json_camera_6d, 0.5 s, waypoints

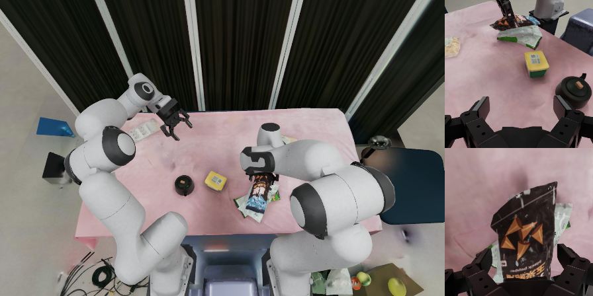R 179 155 1174, 0 72 70, 96 19 -19, 85. L -180 -71 1210, 63 72 29, -60 68 -41, 85. Camera 1190, -1 -52 -85
{"right": {"position": [0.179, 0.155, 1.174], "rotation": [0.269, -0.672, 0.690, 0.963, 0.187, -0.194], "gripper": 0.085}, "left": {"position": [-0.180, -0.071, 1.210], "rotation": [0.496, -0.086, -0.864, -0.602, 0.684, -0.413], "gripper": 0.085}}

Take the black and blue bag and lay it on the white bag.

{"right": {"position": [0.184, 0.130, 1.134], "rotation": [0.270, -0.674, 0.688, 0.963, 0.189, -0.192], "gripper": 0.085}, "left": {"position": [-0.180, -0.071, 1.210], "rotation": [0.496, -0.085, -0.864, -0.602, 0.683, -0.413], "gripper": 0.085}}
